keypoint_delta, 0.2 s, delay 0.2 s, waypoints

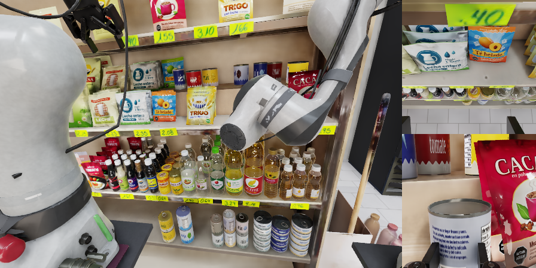R 254 196 664, 58 6 81, 81 2 -58, 39. L -268 -45 599, 9 89 45, 98 -1 -19, 88. Camera 242, -4 38 92, 100 10 0

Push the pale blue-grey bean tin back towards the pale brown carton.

R502506505496505503503503498
